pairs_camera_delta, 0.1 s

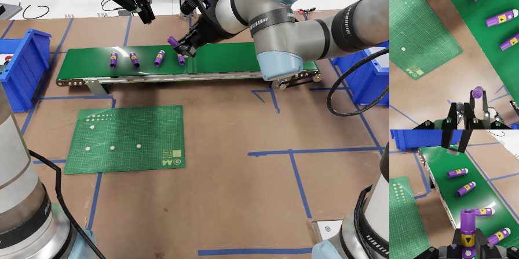R -37 -213 753, -62 14 77, 36 -82 43, 18. L -109 -263 690, 39 76 52, 53 -65 55, 10. Camera 631, -1 -65 -76

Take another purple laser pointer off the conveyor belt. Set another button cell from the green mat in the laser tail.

R: position x=-9 y=+14 z=-23 rotation rx=-3.9 ry=-7.2 rz=+17.9 grip=-17 | L: position x=+31 y=+6 z=+3 rotation rx=-1.5 ry=+1.8 rz=-1.5 grip=-10
